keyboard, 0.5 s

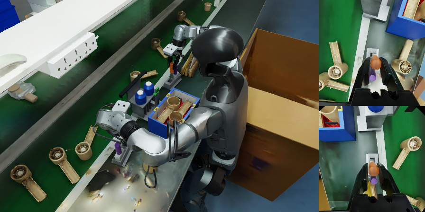R 57 669 875, -24 92 -32, -81 -1 59, 20. L -137 674 489, 15 90 40, 95 -2 -31, 20. Camera 801, 0 74 67, 100 0 0

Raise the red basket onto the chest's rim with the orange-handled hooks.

R> d14 r50 s73 k1 q1 x20 L> d61 r44 w27 i2 e5 l1 x20
